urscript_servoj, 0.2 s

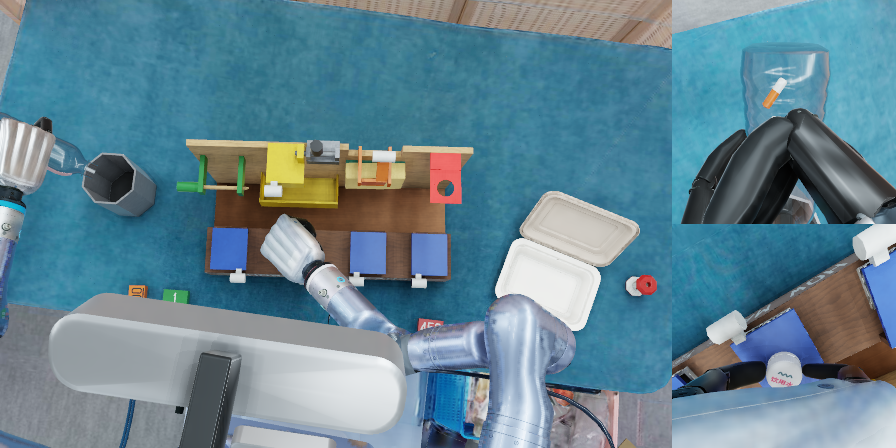R joints 78 -93 11 -102 -28 47 -80, 348 53 95, 0 0 -100, 39 92 0, 30, tips -16 93 116, -34 115 142, -35 76 91, -47 74 74, -60 69 60. L joints -31 -60 1 -88 59 68 50, 439 509 198, 34 34 -88, 92 -32 23, 52, tips 11 89 127, 30 128 149, 31 83 91, 43 85 73, 56 79 58. Camera 228 -37 1107, 17 3 -98, 16 -99 0
servoj([1.3640, -1.6160, 0.1877, -1.7739, -0.4839, 0.8250, -1.3988]) # right
rq_move(180) # right
set_thumb([-0.016, 0.093, 0.116]) # right
set_index([-0.034, 0.115, 0.142]) # right
set_middle([-0.035, 0.076, 0.091]) # right
set_ring([-0.047, 0.074, 0.074]) # right
set_little([-0.060, 0.069, 0.060]) # right
servoj([-0.5351, -1.0403, 0.0214, -1.5400, 1.0264, 1.1869, 0.8780]) # left
rq_move(124) # left
set_thumb([0.011, 0.089, 0.127]) # left
set_index([0.030, 0.128, 0.149]) # left
set_middle([0.031, 0.083, 0.091]) # left
set_ring([0.043, 0.085, 0.073]) # left
set_little([0.056, 0.079, 0.058]) # left

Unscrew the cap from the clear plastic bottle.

servoj([1.3663, -1.6129, 0.1888, -1.7797, -0.4807, 0.8268, -1.3998]) # right
rq_move(138) # right
set_thumb([-0.018, 0.091, 0.120]) # right
set_index([-0.034, 0.120, 0.144]) # right
servoj([-0.5391, -1.0968, 0.0179, -1.6178, 0.9719, 1.3144, 1.1370]) # left
rq_move(151) # left
set_thumb([0.011, 0.088, 0.128]) # left
